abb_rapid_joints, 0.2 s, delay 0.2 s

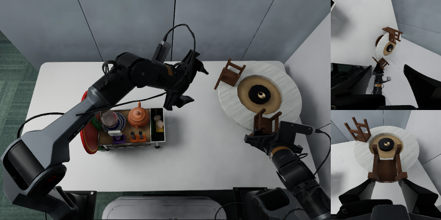R joints 17 41 -20 -36 39 50, 210 -331 182, 69 -15 -71, -22 -98 -1, 60. L joints -42 100 -100 -24 52 -83, 304 -84 337, 23 -69 -68, 64 -41 64, 82. Camera 2 12 837, 41 -2 -91, -1 -100 1
T_ROB_R: MoveAbsJ [17.0,40.9,-20.2,-36.3,38.9,50.3], vmax, fine, tool0;
T_ROB_R: g_MoveTo 59.9;
T_ROB_L: MoveAbsJ [-42.5,100.5,-100.4,-24.0,52.3,-83.2], vmax, fine, tool0;
T_ROB_L: g_MoveTo 81.6;

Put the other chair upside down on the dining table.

T_ROB_R: MoveAbsJ [14.4,43.1,-19.2,-36.7,35.0,49.9], vmax, fine, tool0;
T_ROB_R: g_MoveTo 19.2;
T_ROB_L: g_MoveTo 81.8;
